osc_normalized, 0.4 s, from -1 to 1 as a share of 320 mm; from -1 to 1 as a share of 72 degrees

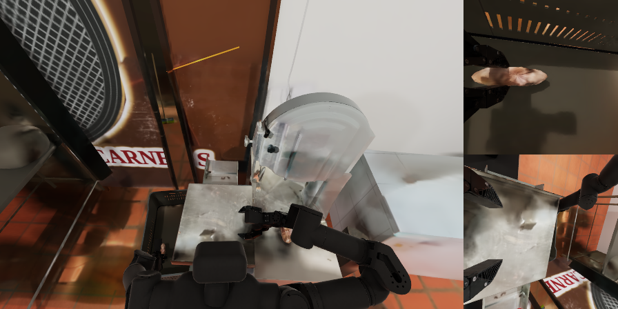R 308 -66 717, 20 65 -73, 97 0 26, 91. L 313 464 60, 36 17 -92, 17 -98 -11, 31. Camera -72 -46 1602, 67 3 -74, 4 -100 0

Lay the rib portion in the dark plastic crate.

[0.000, 0.000, 0.000, 0.000, 0.000, 0.000, -0.70, -0.021, -0.008, -0.016, 0.014, -0.006, -0.006, 1.00]
